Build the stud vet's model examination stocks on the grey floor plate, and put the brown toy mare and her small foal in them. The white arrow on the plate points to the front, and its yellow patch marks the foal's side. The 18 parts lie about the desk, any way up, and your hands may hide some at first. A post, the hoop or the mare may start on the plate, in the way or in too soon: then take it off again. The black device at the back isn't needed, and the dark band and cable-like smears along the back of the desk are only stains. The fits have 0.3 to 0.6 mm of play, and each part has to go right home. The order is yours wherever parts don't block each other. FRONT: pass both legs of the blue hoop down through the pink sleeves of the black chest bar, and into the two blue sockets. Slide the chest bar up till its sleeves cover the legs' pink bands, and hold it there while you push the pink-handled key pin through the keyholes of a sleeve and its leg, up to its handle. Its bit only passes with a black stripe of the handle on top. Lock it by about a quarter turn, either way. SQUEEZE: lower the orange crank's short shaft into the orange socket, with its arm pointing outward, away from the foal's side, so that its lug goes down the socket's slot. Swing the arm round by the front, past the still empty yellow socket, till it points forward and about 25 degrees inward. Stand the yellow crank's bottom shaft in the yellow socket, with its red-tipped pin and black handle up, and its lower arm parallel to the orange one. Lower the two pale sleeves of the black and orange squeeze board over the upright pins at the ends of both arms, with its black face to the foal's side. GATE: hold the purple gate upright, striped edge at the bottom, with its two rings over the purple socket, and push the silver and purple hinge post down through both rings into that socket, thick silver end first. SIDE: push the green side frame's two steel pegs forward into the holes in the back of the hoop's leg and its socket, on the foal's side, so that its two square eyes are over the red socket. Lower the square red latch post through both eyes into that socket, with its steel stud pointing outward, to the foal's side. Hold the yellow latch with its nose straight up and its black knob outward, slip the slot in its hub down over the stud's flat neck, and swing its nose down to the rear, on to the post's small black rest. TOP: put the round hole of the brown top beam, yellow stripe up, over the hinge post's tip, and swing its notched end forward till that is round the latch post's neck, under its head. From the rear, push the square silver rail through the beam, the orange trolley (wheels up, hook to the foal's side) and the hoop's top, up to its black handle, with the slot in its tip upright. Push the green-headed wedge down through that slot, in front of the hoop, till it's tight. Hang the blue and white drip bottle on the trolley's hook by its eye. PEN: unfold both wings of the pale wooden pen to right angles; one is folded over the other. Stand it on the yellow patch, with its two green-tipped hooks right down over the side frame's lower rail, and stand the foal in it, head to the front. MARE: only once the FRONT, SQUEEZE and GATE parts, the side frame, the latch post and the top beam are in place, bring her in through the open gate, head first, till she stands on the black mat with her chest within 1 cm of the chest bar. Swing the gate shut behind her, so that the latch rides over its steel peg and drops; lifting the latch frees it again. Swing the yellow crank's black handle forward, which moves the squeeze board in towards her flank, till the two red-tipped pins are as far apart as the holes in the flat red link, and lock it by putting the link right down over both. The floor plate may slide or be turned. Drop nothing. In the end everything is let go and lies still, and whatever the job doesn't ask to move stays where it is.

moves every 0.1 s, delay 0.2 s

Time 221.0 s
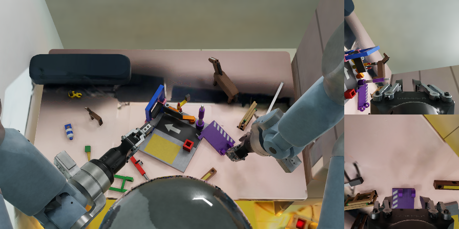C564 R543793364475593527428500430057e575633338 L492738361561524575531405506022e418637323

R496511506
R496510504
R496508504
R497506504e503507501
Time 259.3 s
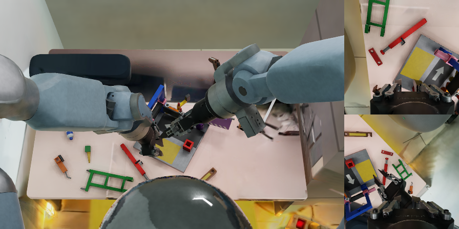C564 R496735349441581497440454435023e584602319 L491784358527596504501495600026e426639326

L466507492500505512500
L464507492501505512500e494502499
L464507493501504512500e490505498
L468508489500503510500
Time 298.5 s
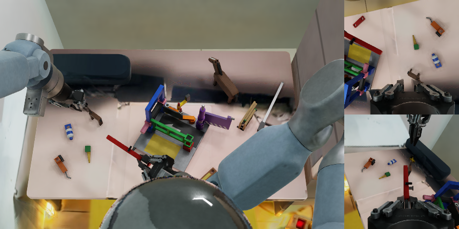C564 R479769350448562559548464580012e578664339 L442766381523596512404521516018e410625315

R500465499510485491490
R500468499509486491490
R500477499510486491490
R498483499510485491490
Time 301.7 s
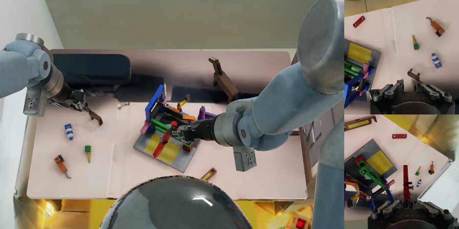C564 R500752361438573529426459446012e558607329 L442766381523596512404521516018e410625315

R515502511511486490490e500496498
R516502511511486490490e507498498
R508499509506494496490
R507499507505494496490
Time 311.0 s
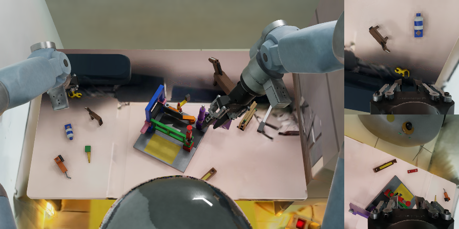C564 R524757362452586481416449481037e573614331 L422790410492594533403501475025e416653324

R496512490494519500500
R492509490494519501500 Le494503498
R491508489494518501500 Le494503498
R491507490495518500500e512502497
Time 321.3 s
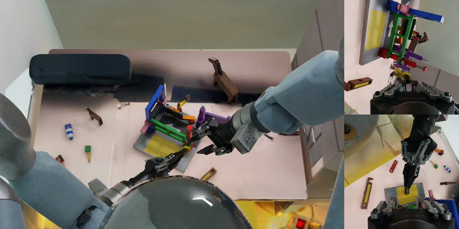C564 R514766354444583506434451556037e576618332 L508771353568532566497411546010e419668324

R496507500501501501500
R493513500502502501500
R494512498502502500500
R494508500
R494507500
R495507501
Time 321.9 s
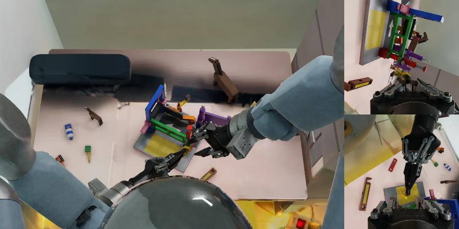C564 R512770354444583509435450557037e576621333 L508771353568532566497411546010e419668324

R497504502
R497504502
R496505503
R496505502e504508502
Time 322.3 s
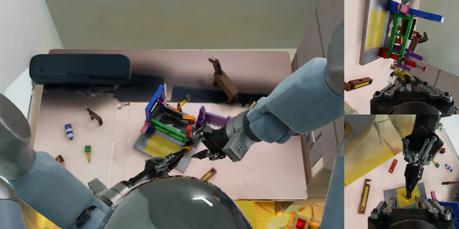C564 R510772354444583509435450557037e575623335 L508771353568532566497411546010e419668324

R496505503e505508502
R498504502
R499502502
hold
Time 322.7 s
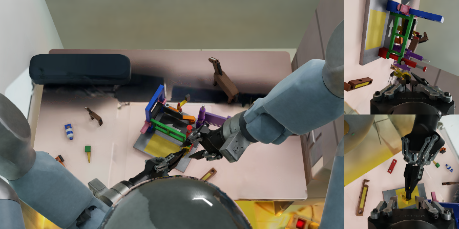C564 R509774354444582509435450557037e575625335 L508771353568532566497411546010e419668324

R500501501500500500463
R501501501500500500463
R500501501500500500475
R500500501500500500481
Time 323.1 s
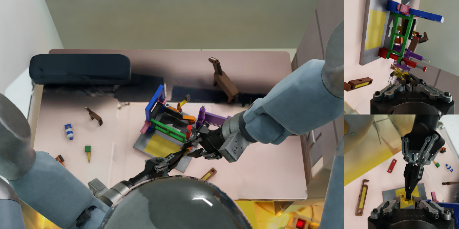C564 R509774354444582509435450557020e575625335 L508771353568532566497411546010e419668324

R501500501500500500481
R501500501500500500481
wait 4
L500500500500500500514
L500500500500500500512
L500500500500500500509
hold
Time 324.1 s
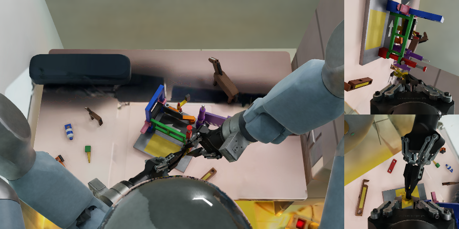C564 R509774354444582509435450557020e575625335 L508771353568532566497411546019e419668324

hold
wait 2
L490496491
L480492483
L471494486496502505500
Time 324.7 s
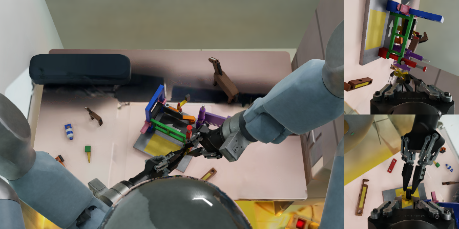C564 R509774354444582509435450557020e575625335 L506769351568531566497411545020e417664324

L468494495494503509500
R500491503501500493490 L466491506494503511500
R500481507501499487490 L465494507492504512500e504444499
R494479506501497490490e488474492 L474494507495503509500e508457499
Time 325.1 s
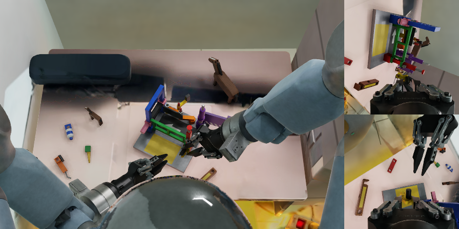C564 R510774355448585510433453557020e574623335 L494768348567544560508415552020e414654323

R496486506502497489490e491483494 L474495507496503510500
R498490506501498486490 L469498506492503512500
R494489505501497490490 L474495509495502509500
R495494507502497489490e491495499 L474494509496503509500
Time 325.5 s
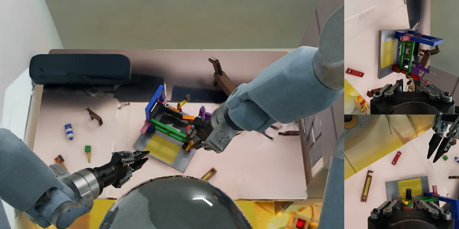C564 R510768357465593510423466554020e568615332 L482767351562559552523424561020e416636321

R500499508502498485490e490501502 L469497506493504512500
R492498506501498490490 L474494509495503509500e496472487
R495502506501498490490 L474495510495502509500e491477486
R499505507501498488490e488510507 L473496509494502509500
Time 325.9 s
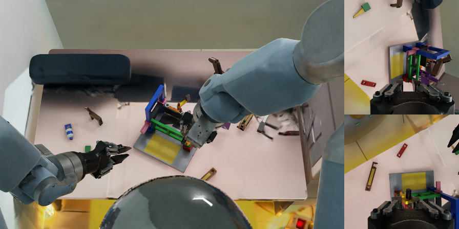C564 R509766360481597512417478551020e562613332 L471766353555571544535433565020e418623318

R495504506501498489490e495514508 L476493512496503509500
R494502503500500495490 L485497507498502506500
R495504503500499496490 L488498506499501504500e490494492
R499506503500499495490e501514506 L486500503497501505500e487495491
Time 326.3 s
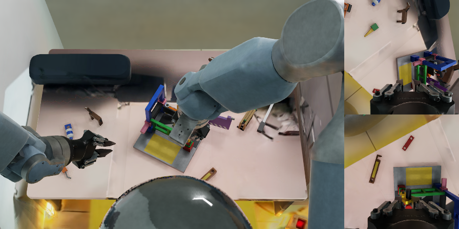C564 R510768363496599513413490549020e558617335 L462764355548580536545443569020e417615313

R498506502501499495490e507518508 L488496507498501504500
R496505501500500496490 L493496506499501503500
R496504500500499497490 L492498503499501503500
R497503502500499498490e507514505 L493500501498501503500e495498496
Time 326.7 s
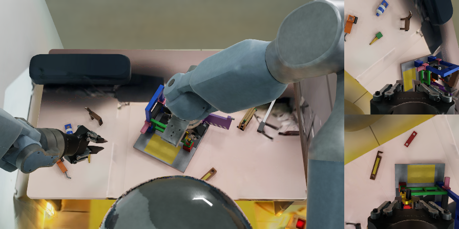C564 R510770364503599514413496548020e558621336 L457764357544583533548447570020e415613311

R498503501500499497490e513517506 L493500502498501502500e493499496
R496503500 L496498504499501501500
R495503499500500498490 L495498504499501502500
R499502501 L495499502
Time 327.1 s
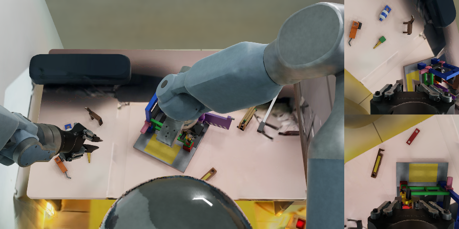C564 R509771364506599515412498547020e559625338 L455764357542586530550450571020e414612310

R498501499e508511503 L497500501
Re511510502
R497501498
R497500499
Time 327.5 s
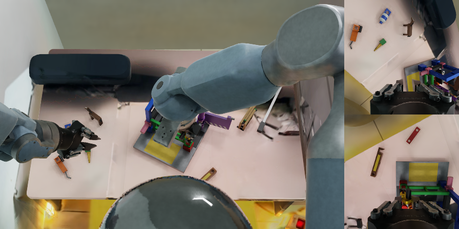C564 R510772365508598515412500548020e559628339 L453763357541586529551451571020e415611310

R498500499
R498500498
R498500498
R499501499
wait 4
R500501501
R502502503498500500490
R503502505
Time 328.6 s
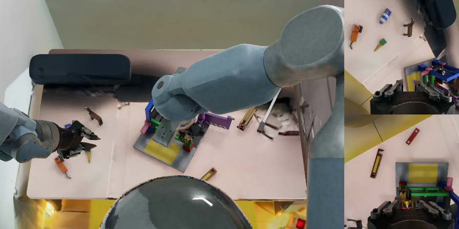C564 R509772365508599515412500547020e561629339 L453763357541586529551452571020e415611310

R503501504e512510501
R503501501e512509501
hold
hold
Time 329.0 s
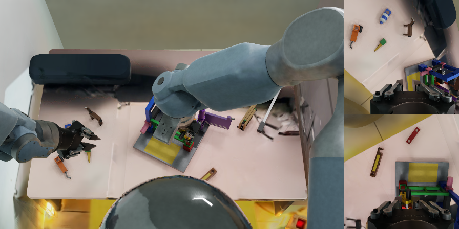C564 R510773366508599513412501547020e562631340 L453764357541586529551452571020e415611310

hold
hold
R500499501
hold
Re506504500
Re506504500
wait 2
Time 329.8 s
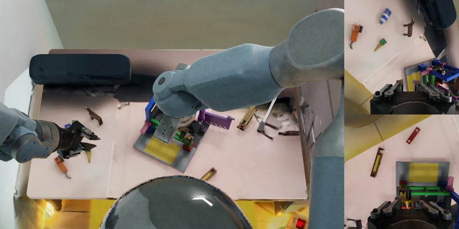C564 R510772366508599513412501547020e564632340 L453764357541586529551452571020e415611310

R500502501
R500505501
R501506500
R500504500e508511501
R501505500e509513501
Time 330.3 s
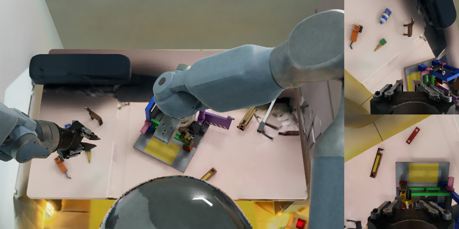C564 R510774366508599513412501548020e565634340 L453764357541586529551452571020e415611310

R500506500
R501507500
R501505501
R500502501e505506500
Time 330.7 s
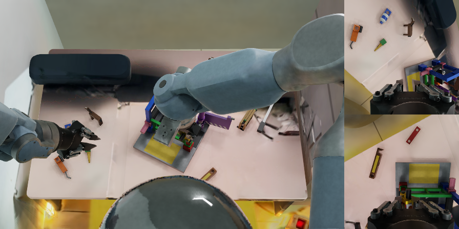C564 R510776366508599513412501548020e567638341 L453764357541586529551452571020e415611310

R501502501e505506500
R500500500
hold
hold
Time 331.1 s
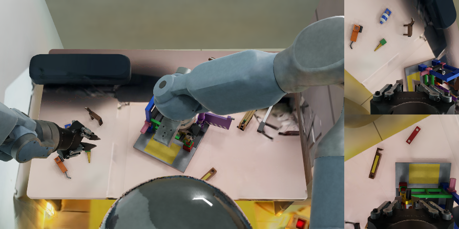C564 R510776366508599513412501547020e566638341 L453764357541586529551452571020e415611310

hold
Re489489500
Re478480499
Re472476498
Re471477497
Re470479496
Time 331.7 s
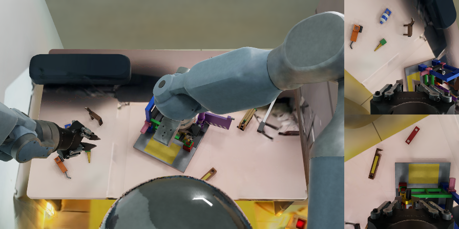C564 R509776366508599513412501548020e560632340 L453764357541586529551452571020e415611310

hold
hold
hold
hold
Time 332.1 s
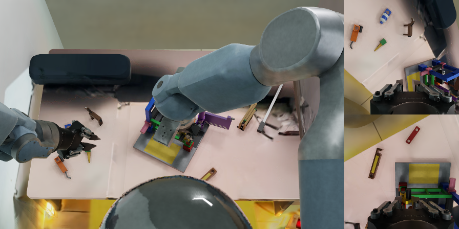C564 R509776366508599513412501548020e554627339 L453764357541586529551452571020e415611310

hold
R501500499506500504507
R502499499513501509500
R503499498515501511500e541508498
R503499496514501510500e541514499
R503500496514502510500
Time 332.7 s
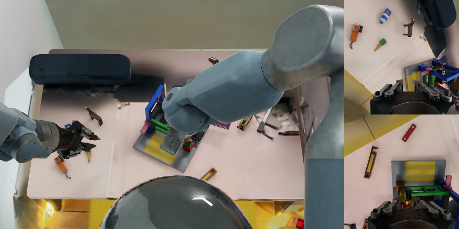C564 R510776366498596528413484547021e561628339 L453764357541586529551452571020e415611310

R503500496514502510500
R504500496514503511500
R504500496514503511500
R503501496511502512500
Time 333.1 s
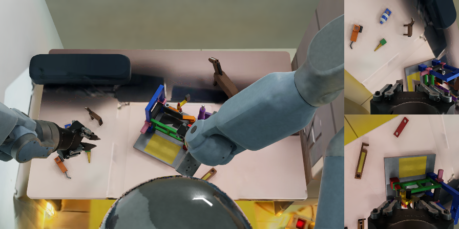C564 R511775366484587547419461544021e571634339 L453764357541586529551452571020e415611310

R504500498511499512500e486504504
R504501497509499513500
R504501497508500514500
R504502497508500514500
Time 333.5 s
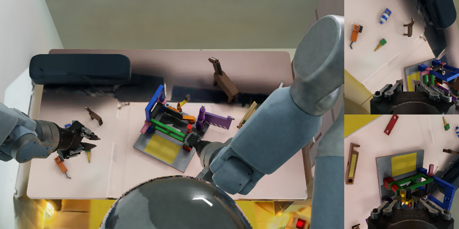C564 R512775365467572560431437537021e570639340 L453764357541586529551452571020e415611310

R504503497508501514500e517531499
R504504498507501514500e513532499
R504505498507500514500
R504505499508500514500
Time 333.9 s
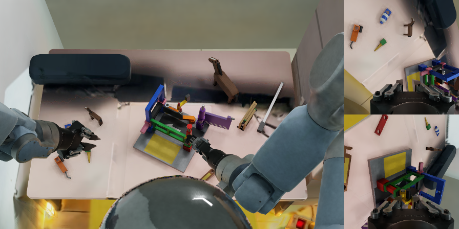C564 R513775364454558567445422530021e578650340 L453764357541586529551452571020e415611310

R504505498508501514500e511538494
R503504499504501508500e502521498
R502504499
hold
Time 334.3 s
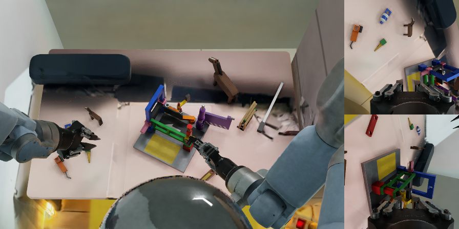C564 R514777364445543572460411522021e583662338 L453764357541586529551452571020e415611310

hold
hold
R499501500500500500520
R499500500500500500520
R499500500500500500515
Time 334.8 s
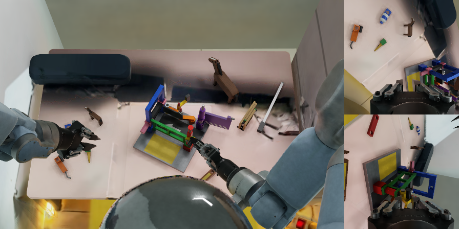C564 R514777364445543572460411522025e583663338 L453764357541586529551452571020e415611310

hold
hold
hold
hold
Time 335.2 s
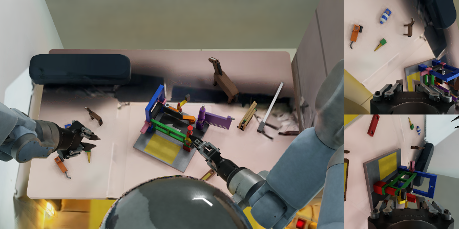C564 R514777364445543572460411522040e583662338 L453764357541586529551452571020e415611310

R503496493497493502500
R508492486494487504500
R515492486492487501495
R514493486491489499495
